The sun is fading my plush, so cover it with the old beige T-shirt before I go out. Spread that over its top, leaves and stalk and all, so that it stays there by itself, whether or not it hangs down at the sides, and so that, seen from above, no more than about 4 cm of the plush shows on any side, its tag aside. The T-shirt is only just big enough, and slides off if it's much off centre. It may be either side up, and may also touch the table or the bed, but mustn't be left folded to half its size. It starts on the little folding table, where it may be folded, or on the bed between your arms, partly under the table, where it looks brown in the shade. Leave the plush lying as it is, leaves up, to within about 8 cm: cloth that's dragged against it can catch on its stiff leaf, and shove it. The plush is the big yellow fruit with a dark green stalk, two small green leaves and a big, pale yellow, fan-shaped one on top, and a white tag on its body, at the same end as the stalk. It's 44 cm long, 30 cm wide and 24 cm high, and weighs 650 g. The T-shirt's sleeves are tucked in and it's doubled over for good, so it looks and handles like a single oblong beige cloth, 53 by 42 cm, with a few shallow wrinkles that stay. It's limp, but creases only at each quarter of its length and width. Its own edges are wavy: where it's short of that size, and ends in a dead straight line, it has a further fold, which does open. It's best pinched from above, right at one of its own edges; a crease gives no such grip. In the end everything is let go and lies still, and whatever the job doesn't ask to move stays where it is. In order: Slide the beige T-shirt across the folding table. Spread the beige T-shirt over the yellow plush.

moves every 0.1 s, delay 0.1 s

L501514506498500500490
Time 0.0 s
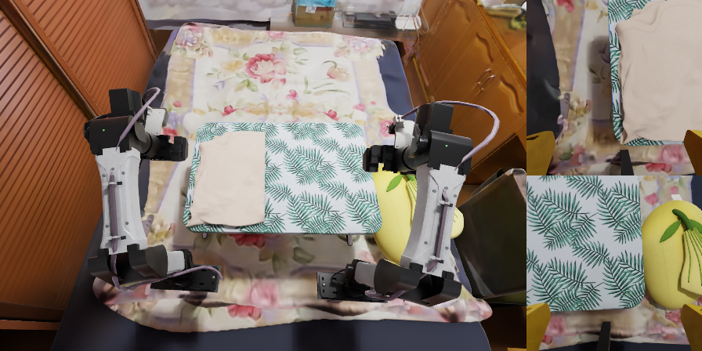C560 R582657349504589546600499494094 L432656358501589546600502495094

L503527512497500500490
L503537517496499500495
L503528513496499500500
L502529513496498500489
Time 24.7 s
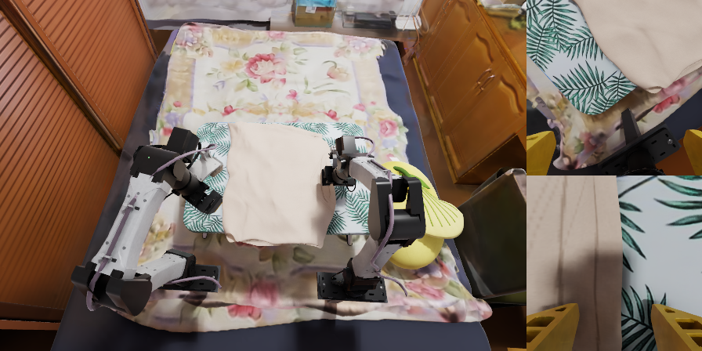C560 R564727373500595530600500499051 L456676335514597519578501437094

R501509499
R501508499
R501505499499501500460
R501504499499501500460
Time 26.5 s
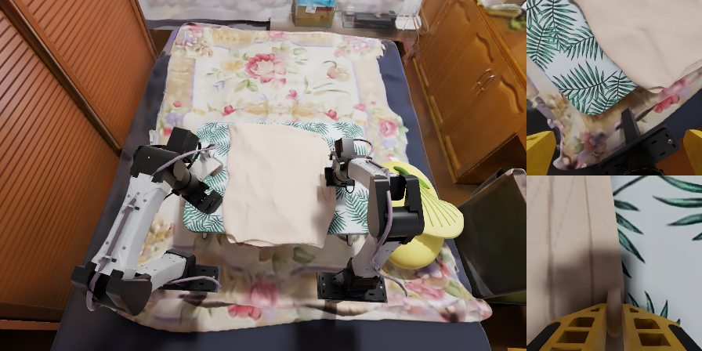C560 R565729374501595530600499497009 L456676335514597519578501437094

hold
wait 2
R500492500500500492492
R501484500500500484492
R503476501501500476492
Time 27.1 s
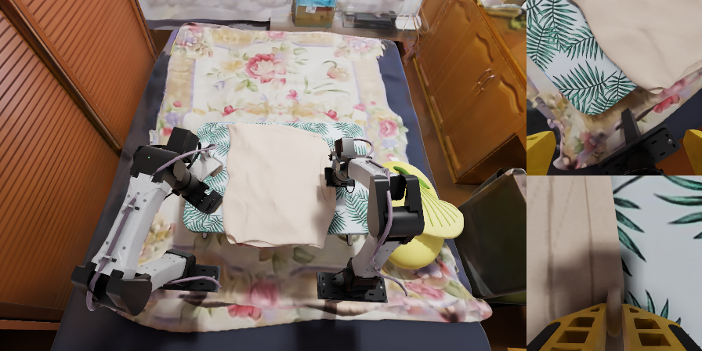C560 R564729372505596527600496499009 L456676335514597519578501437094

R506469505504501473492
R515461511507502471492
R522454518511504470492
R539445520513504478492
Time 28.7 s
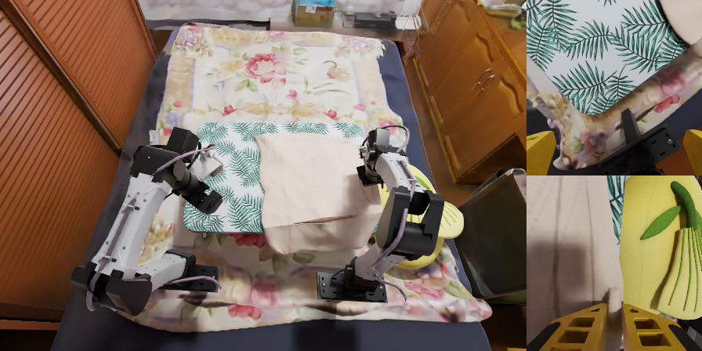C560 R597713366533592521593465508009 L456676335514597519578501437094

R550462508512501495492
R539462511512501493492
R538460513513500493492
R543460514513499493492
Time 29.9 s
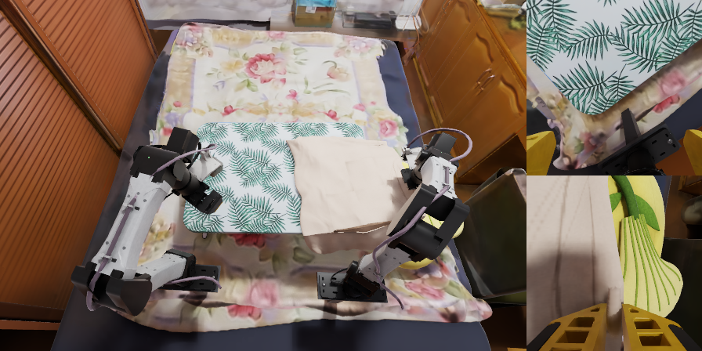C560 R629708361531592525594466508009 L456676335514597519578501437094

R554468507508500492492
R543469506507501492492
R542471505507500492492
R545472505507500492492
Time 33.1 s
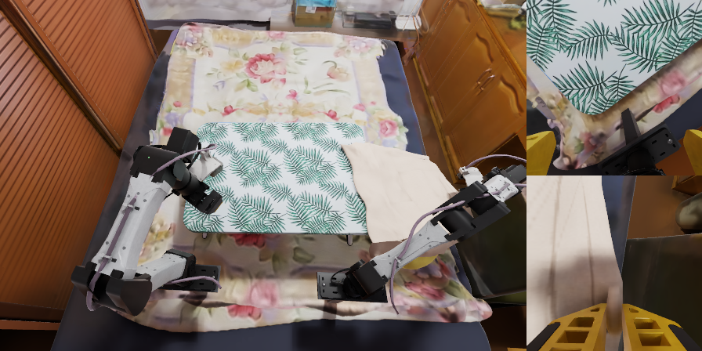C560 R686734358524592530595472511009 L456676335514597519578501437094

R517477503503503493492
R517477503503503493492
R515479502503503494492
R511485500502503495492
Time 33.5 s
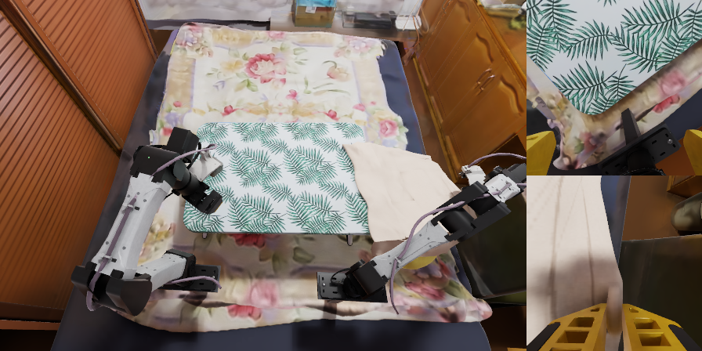C560 R688731359526591532595469511009 L456676335514597519578501437094

R508488500501503496492
R505490500501502497492
R503491500
R502491501
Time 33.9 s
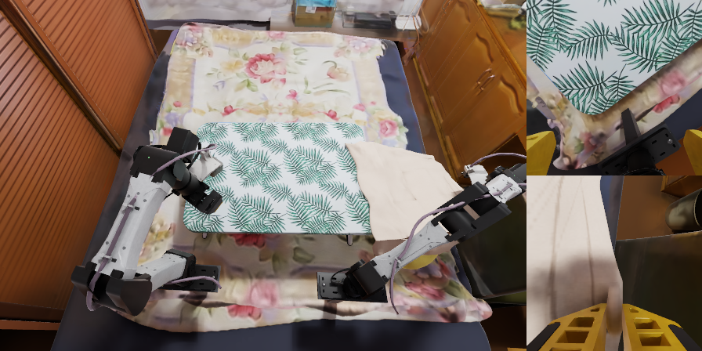C560 R690730359528590532594467510009 L456676335514597519578501437094

R502491501
R501492501
R501492501
R501492501
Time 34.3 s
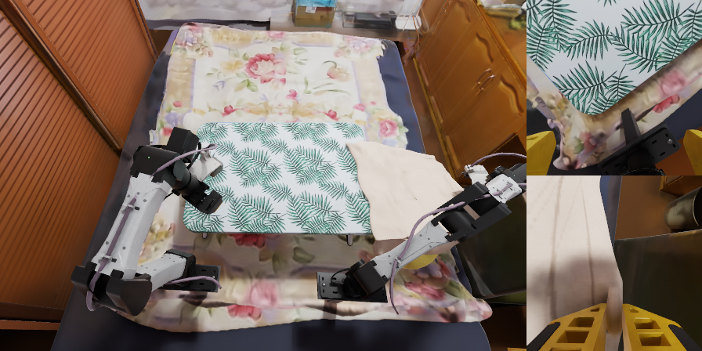C560 R690730358529590532594467509009 L456676335514597519578501437094

R501493501
R500495501
R500498500
R500499500
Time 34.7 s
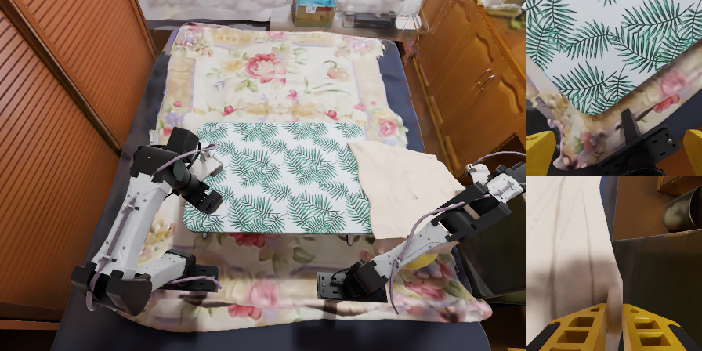C560 R691728359530590532594466508009 L456676335514597519578501437094

hold
hold
hold
R507502502
R514504503
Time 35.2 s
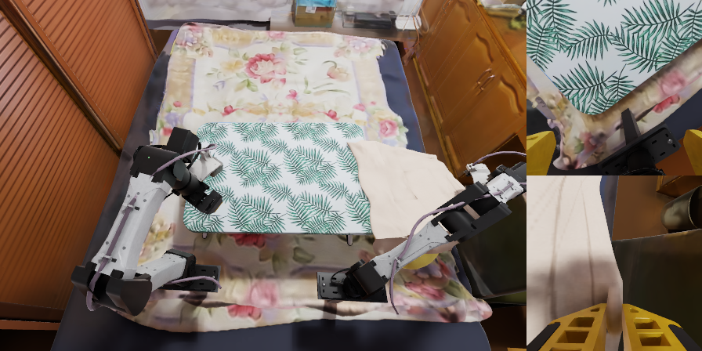C560 R691727359531589532593465508009 L456676335514597519578501437094

R519510505
R516529503498500504492
R505544500495500507492
R499548502495500508492
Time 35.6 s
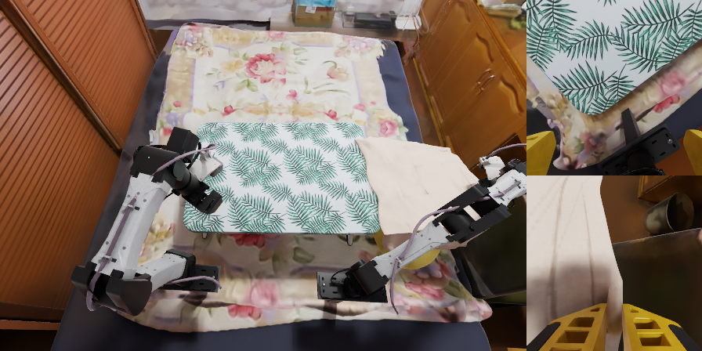C560 R699720361537586535591459505009 L456676335514597519578501437094

R498542503496500507492
R499537504497500505492
R497535504497500505492
R495537504496500506492
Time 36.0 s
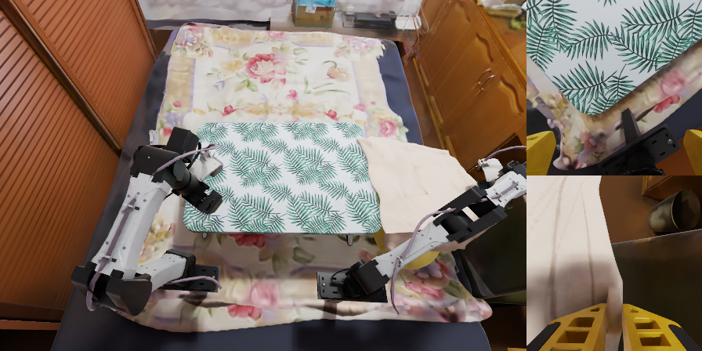C560 R700724362535587534592461505009 L456676335514597519578501437094

R495538504496500506492
R495540504496500506492
R494540504496500506492
R492538503496500506492
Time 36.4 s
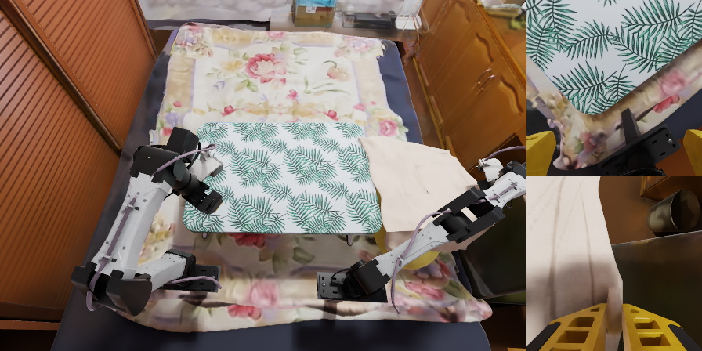C560 R702726363536587534592460504009 L456676335514597519578501437094

R491536502496500506492
R490534502496499506492
R490534502496499506492
R490534502496499506492
R490534502496499506492
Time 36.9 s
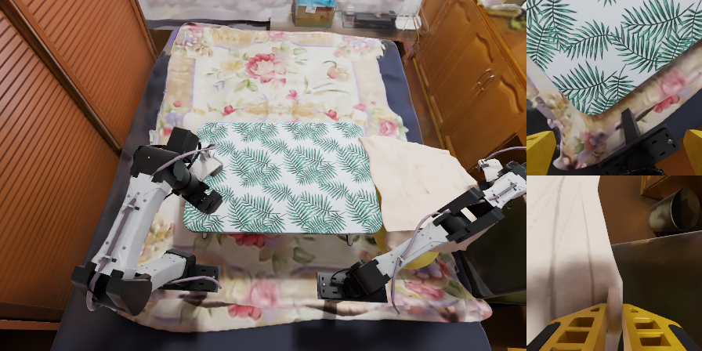C560 R702727363535587534592461504009 L456676335514597519578501437094

R491531502496499505492
R492521502497499504492
R494509503
R496501503
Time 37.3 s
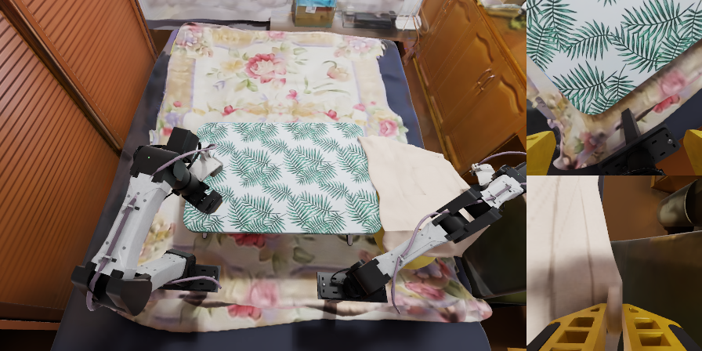C560 R700735362531590531594466505009 L456676335514597519578501437094

R498499503
R499499502
hold
hold
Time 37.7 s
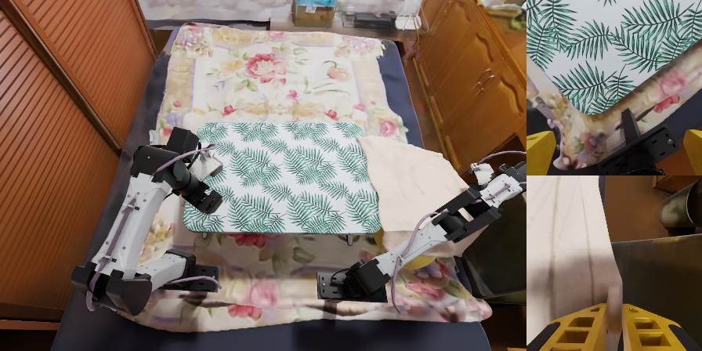C560 R700734363531590531594465505009 L456676335514597519578501437094

hold
hold
R499506500
R499510500
R499514500
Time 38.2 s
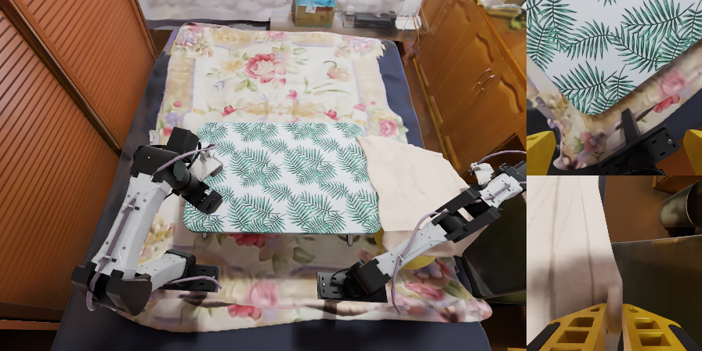C560 R700734363532590531593465506009 L456676335514597519578501437094

R497519497
R496522496
R495524495
R495520495499500503525
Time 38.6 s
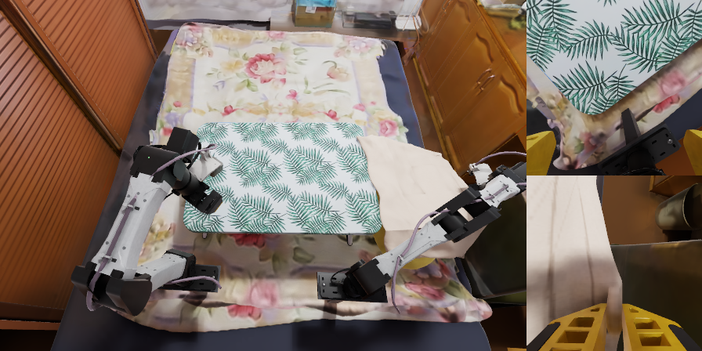C560 R701737364533589532593463506009 L456676335514597519578501437094

R495515495499500503525
R495513495499500502517
R496513494
R495512494498501502500
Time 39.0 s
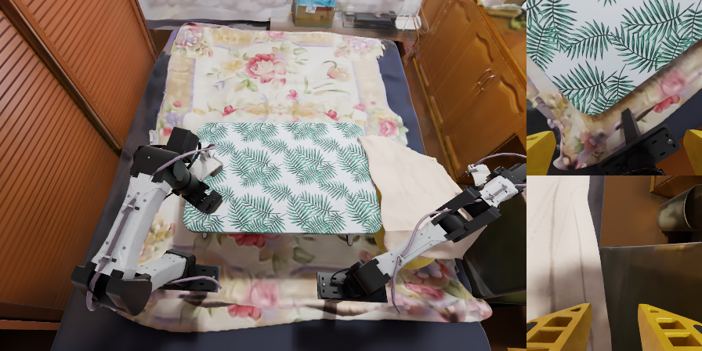C560 R701739364532589533593464506032 L456676335514597519578501437094

R497508494
R493484490499501501506
R489459485499501500506
R482436483501500500510
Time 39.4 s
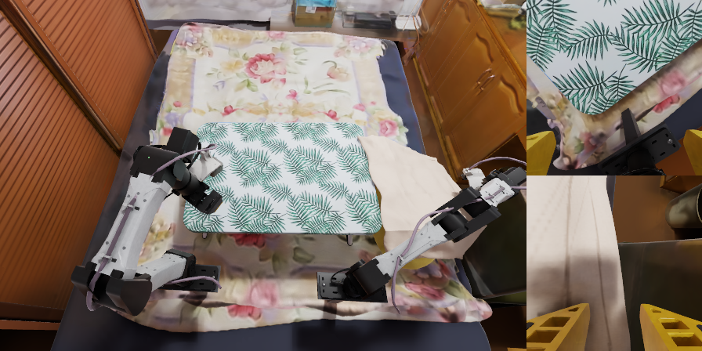C560 R695744361526592529595471507038 L456676335514597519578501437094

R480417484503500498507
R489431490505500497511
R482443488504500500508
R470455483502500504500
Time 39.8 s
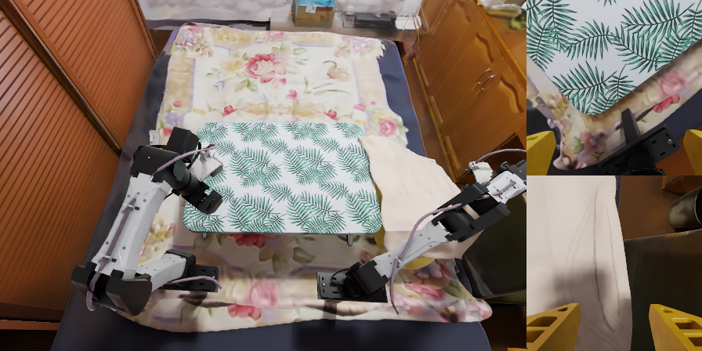C560 R690725359527591532595470507050 L456676335514597519578501437094

R457455479502500507509
R455445481504500506509
R453439483506501506513
R452442484506501506509
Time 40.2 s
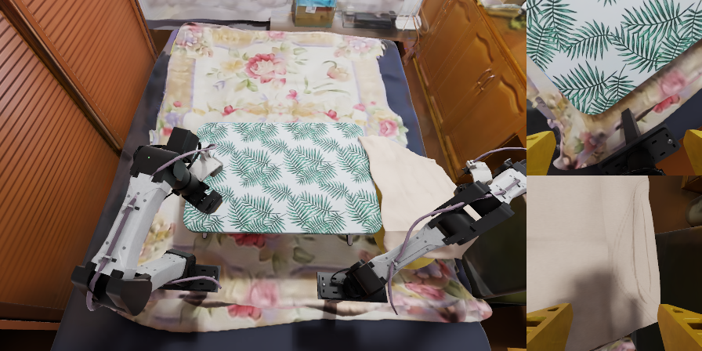C560 R675715353516594531598480509063 L456676335514597519578501437094

R450448485506501508512
R448452485505500509508
R447453486505500509512
R446452487505500508509
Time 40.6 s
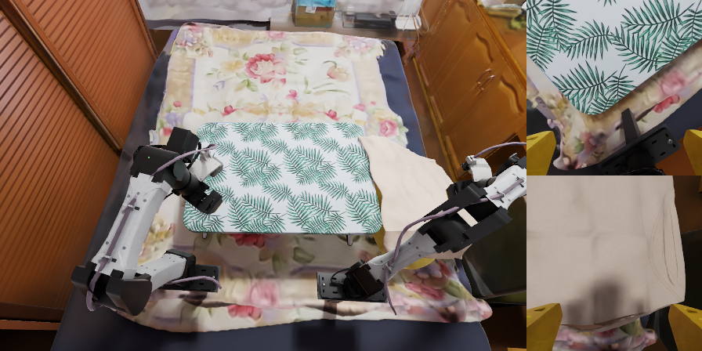C560 R658701347506594534599490509079 L456676335514597519578501437094

R446452487506500508513
R446452487506501508509
R464466491505501505500
R481480497504501502500
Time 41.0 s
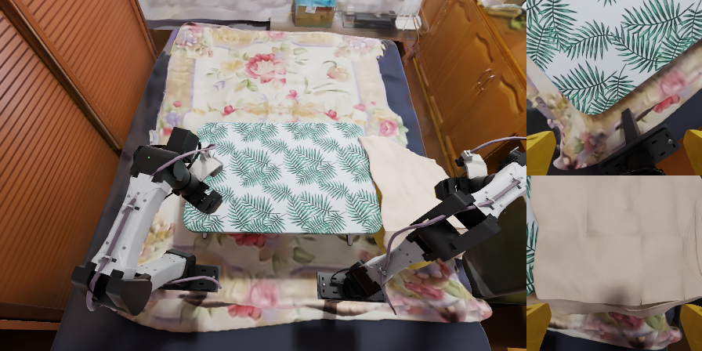C560 R640685343497593537600500509093 L456676335514597519578501437094

R492492499
R494496498
R494496498
R494496498
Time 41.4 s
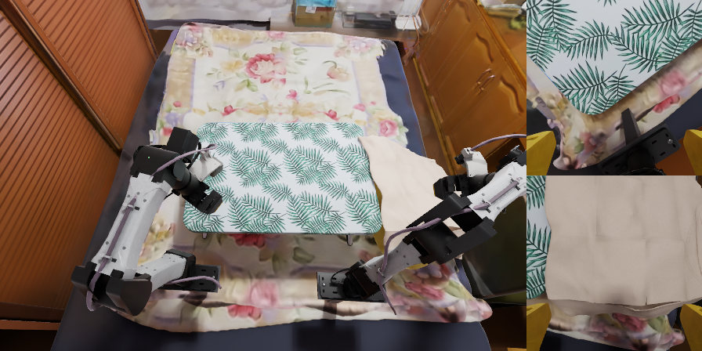C560 R640685343496592539600500509093 L456676335514597519578501437094

R495496498
R497495499
R498495499
R499497500
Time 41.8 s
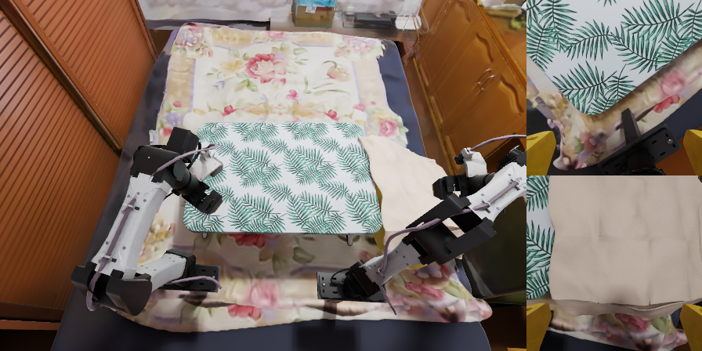C560 R638684343496592539600501508093 L456676335514597519578501437094

hold
hold
hold
hold
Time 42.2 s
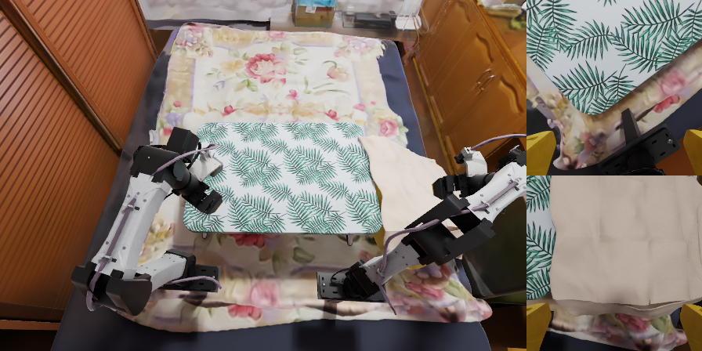C560 R638683343496592539600501508093 L456676335514597519578501437094

hold
hold
hold
hold
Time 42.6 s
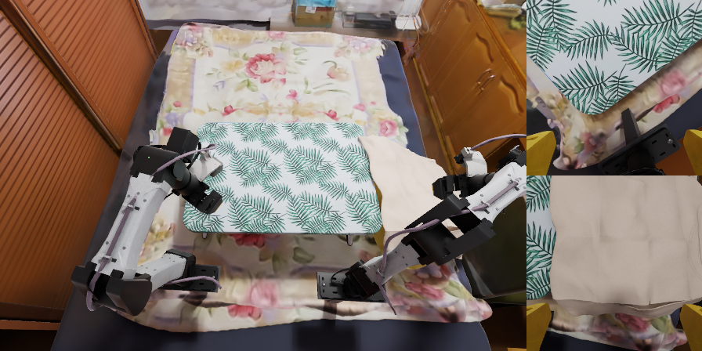C560 R638683343496592539600501508093 L456676335514597519578501437094

hold
hold
hold
hold
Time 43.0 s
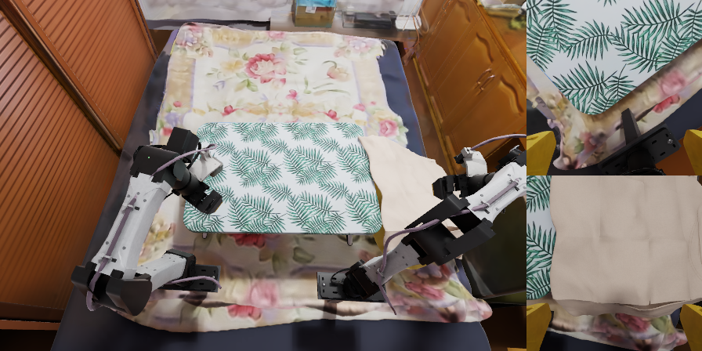C560 R638683343496592539600501508093 L456676335514597519578501437094

hold
hold
hold
hold
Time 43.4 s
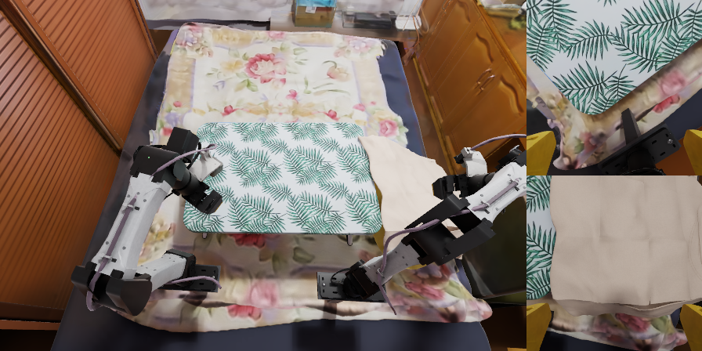C560 R638683343496592539600501508093 L456676335514597519578501437094

done
